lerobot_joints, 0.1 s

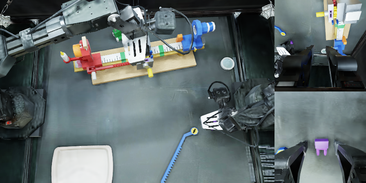R joints 25 -9 60 -13 40 121, -60 -284 14, 13 1 -99, 10 -100 0, 49. L joints 17 14 -24 -4 76 12, 127 -20 278, 3 -39 -92, 100 6 1, 20. Camera -171 13 885, 27 -1 -96, -3 -100 0
{"right_j1.pos": 24.7, "right_j2.pos": -8.7, "right_j3.pos": 60.4, "right_j4.pos": -12.8, "right_j5.pos": 40.4, "right_j6.pos": 120.6, "right_grip.pos": 76, "left_j1.pos": 16.6, "left_j2.pos": 14.5, "left_j3.pos": -23.5, "left_j4.pos": -4.4, "left_j5.pos": 75.6, "left_j6.pos": 12.2, "left_grip.pos": 31}

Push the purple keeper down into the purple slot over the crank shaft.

{"right_j1.pos": 24.9, "right_j2.pos": -8.1, "right_j3.pos": 60.5, "right_j4.pos": -12.8, "right_j5.pos": 40.4, "right_j6.pos": 120.3, "right_grip.pos": 76, "left_j1.pos": 16.6, "left_j2.pos": 14.5, "left_j3.pos": -23.5, "left_j4.pos": -4.4, "left_j5.pos": 75.6, "left_j6.pos": 12.2, "left_grip.pos": 31}
